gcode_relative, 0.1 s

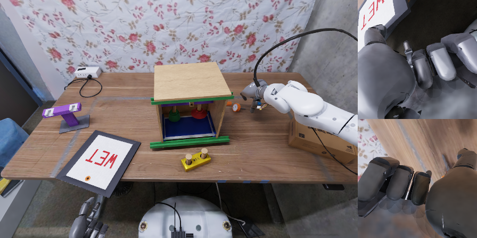R 627 -306 66, 22 -47 -86, -97 -16 -17, 64, tips -67 -128 230, -64 -205 232, -20 -142 134, -1 -145 130, 17 -145 120. L 215 319 0, 95 -30 -1, -1 0 -100, 41, tips -79 142 216, -80 196 217, -35 150 115, -16 152 116, 7 157 113. Camera 42 28 609, 68 1 -74, 0 -100 -1

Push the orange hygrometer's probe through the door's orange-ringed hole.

T1 G91 G1 X0.0 Y0.0 Z0.0 A0.0 B0.0 C0.0 S65.9
T2 G91 G1 X1.8 Y-0.3 Z0.7 A0.1 B-0.2 C-0.1 S40.0
